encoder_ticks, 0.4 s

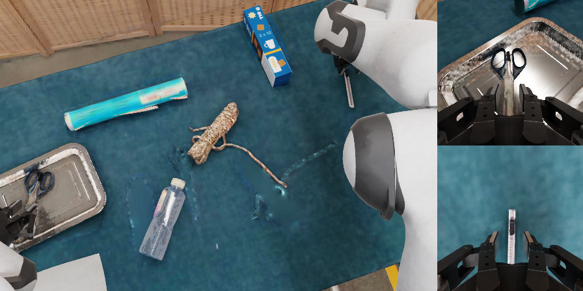R joints -1 39 -17 -103 18 139 -64, 624 -443 43, 1 1 -100, -16 -99 -1, 35. L joints -4 19 27 -146 -111 140 106, 453 387 34, 61 -29 -74, -43 -90 0, 28. Camera 169 3 995, 33 -8 -94, -23 -97 0
2036,2487,1849,877,2254,3627,1316,35,2007,2259,2358,387,781,3643,3255,28

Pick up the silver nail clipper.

2041,2507,1847,878,2251,3643,1328,35,2007,2259,2358,387,781,3643,3255,28
